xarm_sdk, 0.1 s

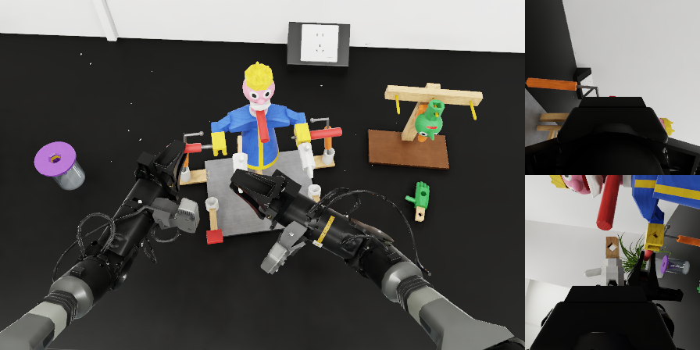R 461 15 222, 47 85 22, 20 14 -97, 26. L 543 119 181, 90 -43 1, -1 0 100, 13. Camera 135 -4 824, 49 -2 -87, -3 -100 1
right.set_servo_cartesian([460.5, 14.6, 222.0, -77.1, -5.9, -30.3])
right.set_gripper_position(253)
left.set_servo_cartesian([543.0, 119.3, 181.4, 89.6, -0.1, 64.3])
left.set_gripper_position(132)

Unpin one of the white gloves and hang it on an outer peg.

right.set_servo_cartesian([460.4, 7.9, 238.7, -76.2, -2.0, -32.2])
right.set_gripper_position(0)
left.set_servo_cartesian([544.6, 109.4, 178.4, 89.7, 0.0, 63.9])
left.set_gripper_position(0)
